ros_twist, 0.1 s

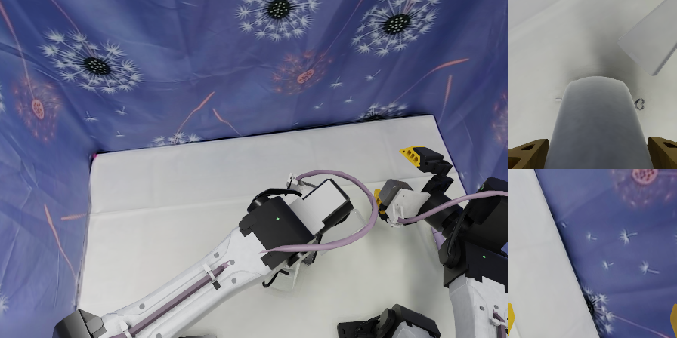R 290 -246 211, 85 40 -34, 48 -33 81, 94. L 196 -29 178, 28 -12 -95, -42 -91 0, 59. Camera 39 46 796, 44 -3 -90, -8 -100 -1

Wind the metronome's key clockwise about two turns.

right_twist: {linear: {x: 0.008, y: 0.031, z: -0.034}, angular: {x: -0.18, y: -0.29, z: 0.35}}
right_gripper: {position: 0.094}
left_twist: {linear: {x: 0.140, y: 0.059, z: 0.021}, angular: {x: -0.14, y: 0.08, z: -0.07}}
left_gripper: {position: 0.017}
